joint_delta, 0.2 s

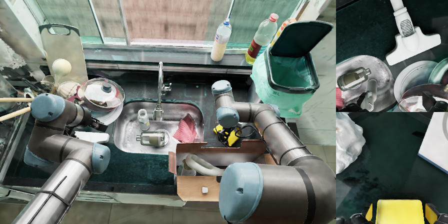R joints 89 -54 90 -105 -111 -42, 568 -277 169, -35 -35 -87, -70 71 -1, 87. L joints 79 -91 118 -135 -91 14, 538 327 353, 31 -7 -95, 42 91 7, 88. Camera 185 15 1135, 47 2 -88, 5 -100 0

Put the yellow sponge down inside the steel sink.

R501502501498500501459 L500500500500500500499
